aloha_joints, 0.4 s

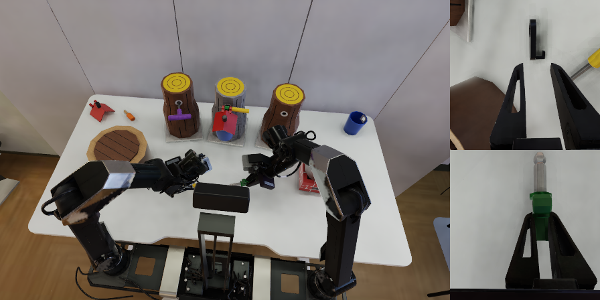R joints 29 115 -78 43 37 -69, 261 -74 60, -15 58 -80, 98 20 -4, 14. L joints -48 99 -52 17 31 21, 279 153 58, 63 8 -77, -67 -44 -59, 26. Camera -154 -17 865, 55 4 -83, 10 -99 3
[-0.840, 1.726, -0.905, 0.296, 0.536, 0.367, 0.27, 0.504, 2.013, -1.366, 0.742, 0.644, -1.205, 0.14]

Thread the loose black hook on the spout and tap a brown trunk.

[-0.727, 1.769, -0.812, 0.084, 0.415, 0.462, 0.26, 0.504, 2.013, -1.366, 0.742, 0.644, -1.205, 0.00]
